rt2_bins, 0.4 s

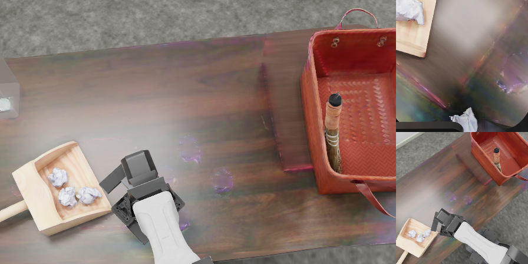R 180 -8 17, 21 9 -97, 36 -93 -1, 67. Camera -55 8 1050, 36 -16 -92, -41 -91 0

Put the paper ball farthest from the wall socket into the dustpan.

0 128 128 128 129 129 128 58
